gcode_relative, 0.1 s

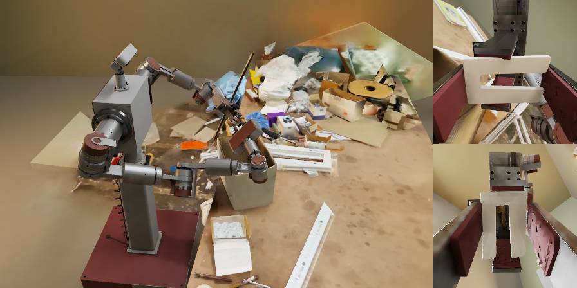R 525 23 390, -34 94 2, -65 -22 -72, 33. L 514 31 394, 44 -89 -14, -61 -41 68, 54. Camera 584 -1497 1311, -9 82 -56, 99 10 0

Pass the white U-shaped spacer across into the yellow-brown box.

T1 G91 G1 X0.0 Y0.0 Z0.0 A0.0 B0.0 C0.0 S72.9
T2 G91 G1 X0.0 Y0.0 Z0.0 A0.0 B0.0 C0.0 S12.9
